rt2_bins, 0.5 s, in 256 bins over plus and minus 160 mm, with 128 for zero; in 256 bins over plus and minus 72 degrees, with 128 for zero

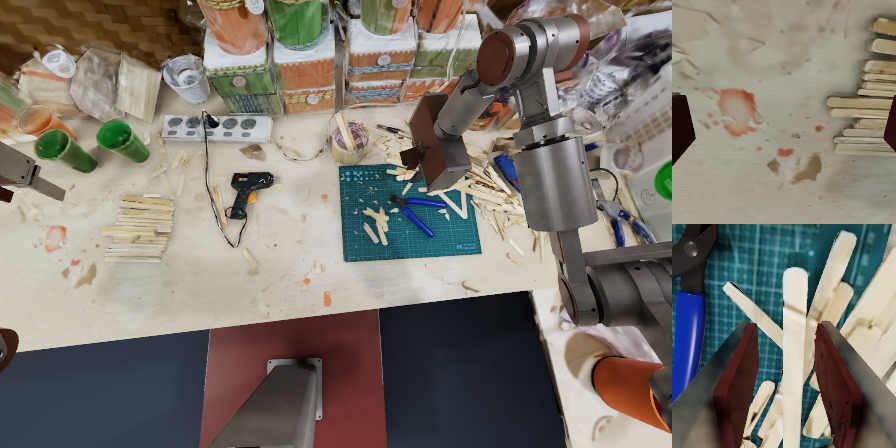R 532 -303 43, -2 6 -100, 99 15 -1, 24. L 460 420 121, -4 0 -100, 2 -100 0, 84. Camera 259 -109 609, 27 -3 -96, -2 -100 3

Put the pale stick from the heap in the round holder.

0 128 134 113 124 127 128 255 128 128 128 128 128 128 0
